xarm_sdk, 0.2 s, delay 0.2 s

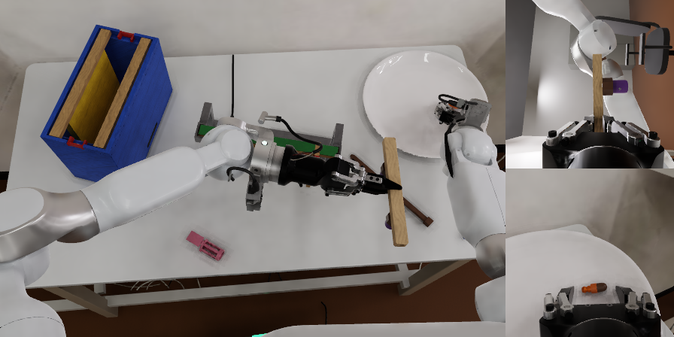R 739 -505 17, 73 -29 -62, -37 -93 1, 65. L 396 -213 338, -25 -97 0, -1 0 -100, 14. Camera 108 26 1081, 40 -1 -91, -2 -100 0
right.set_servo_cartesian([739.1, -505.3, 17.4, 179.2, -51.6, -21.0])
right.set_gripper_position(612)
left.set_servo_cartesian([395.9, -213.1, 338.1, -89.8, -0.6, 165.6])
left.set_gripper_position(131)

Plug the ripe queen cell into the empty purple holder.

right.set_servo_cartesian([739.1, -505.4, 16.7, 179.2, -51.7, -20.8])
right.set_gripper_position(108)
left.set_servo_cartesian([395.8, -213.1, 337.9, -89.8, -0.6, 165.6])
left.set_gripper_position(0)
